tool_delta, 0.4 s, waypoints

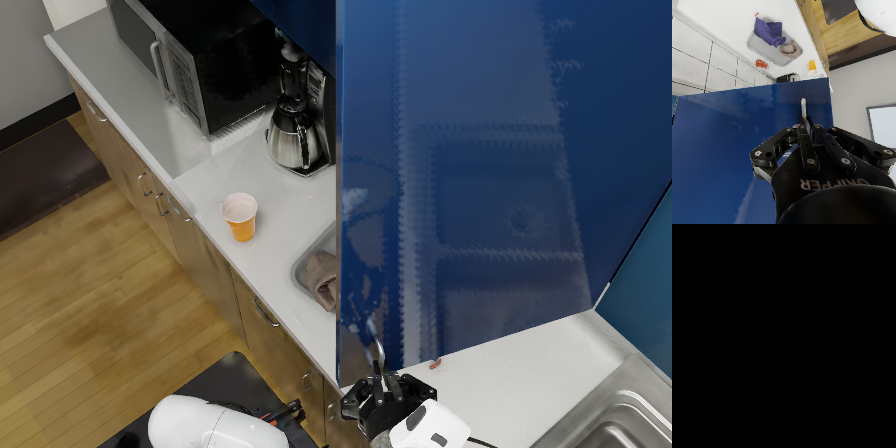R 63 990 418, -9 52 85, -99 1 -11, 8. Camera 1658, 0 83 56, 100 0 0

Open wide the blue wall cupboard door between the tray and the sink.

R529483457491504496492
